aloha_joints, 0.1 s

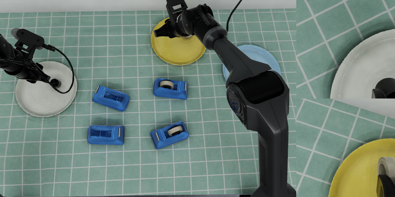R joints 20 130 -104 1 37 -3, 532 -107 75, 53 18 -83, 33 -94 1, 11. L joints 6 103 -67 -16 44 42, 383 292 69, 27 -9 -96, -45 -89 -4, 25. Camera -1 0 858, 35 -3 -93, -3 -100 3
[0.098, 1.798, -1.172, -0.278, 0.764, 0.735, 0.25, 0.344, 2.265, -1.822, 0.013, 0.641, -0.057, 0.11]

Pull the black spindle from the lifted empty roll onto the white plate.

[0.123, 1.832, -1.208, -0.288, 0.816, 0.746, 0.22, 0.345, 2.267, -1.822, 0.016, 0.637, -0.061, 0.00]
